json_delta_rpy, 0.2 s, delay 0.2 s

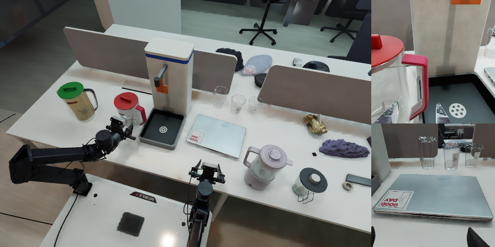R 245 -294 147, 99 3 -10, 2 -100 -4, 88. L 324 148 218, 98 -16 -11, -16 -99 0, 36. Camera -210 -290 1056, 58 15 -80, 27 -96 1

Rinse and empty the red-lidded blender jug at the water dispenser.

{"left": {"position": {"x": 17.4, "y": -3.9, "z": -12.0}, "rotation": {"roll": -0.3, "pitch": -1.0, "yaw": -0.2}}}
